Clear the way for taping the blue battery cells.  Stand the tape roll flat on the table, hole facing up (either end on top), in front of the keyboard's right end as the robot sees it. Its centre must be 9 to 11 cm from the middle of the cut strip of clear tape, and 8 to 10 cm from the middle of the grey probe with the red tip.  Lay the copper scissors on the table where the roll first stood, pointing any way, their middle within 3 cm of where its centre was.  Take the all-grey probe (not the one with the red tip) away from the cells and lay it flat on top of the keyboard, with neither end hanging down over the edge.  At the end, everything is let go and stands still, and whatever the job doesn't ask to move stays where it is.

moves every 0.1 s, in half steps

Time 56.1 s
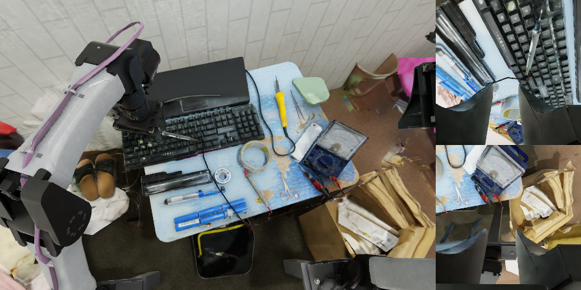C566 R591601306499593537600497509035 L460642319490599501516500599032

hold
hold
hold
hold
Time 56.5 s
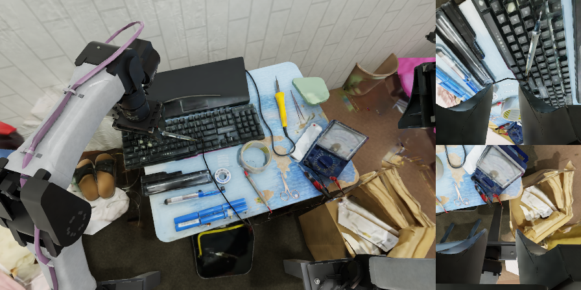C566 R591601306499593537600497509035 L459642319489599502516500599032

hold
hold
hold
hold
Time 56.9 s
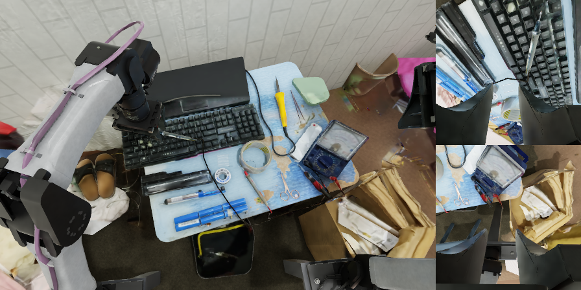C566 R591601306499593537600497509035 L459642319489599502516500599032

hold
hold
hold
hold
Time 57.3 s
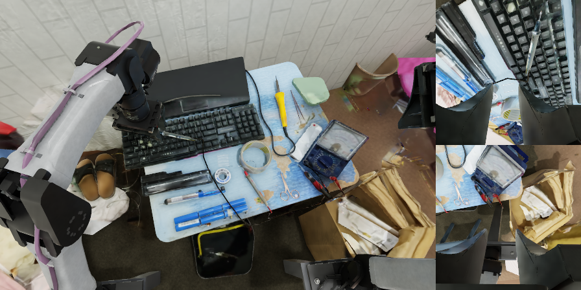C566 R591601306499593537600497509035 L459642319489599502516500599032

hold
hold
hold
hold
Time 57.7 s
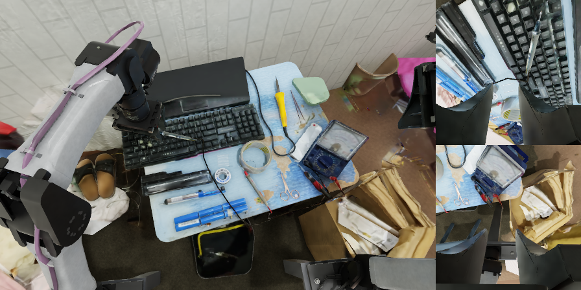C566 R591601306499593537600497509035 L459642319489599502516500599032

done
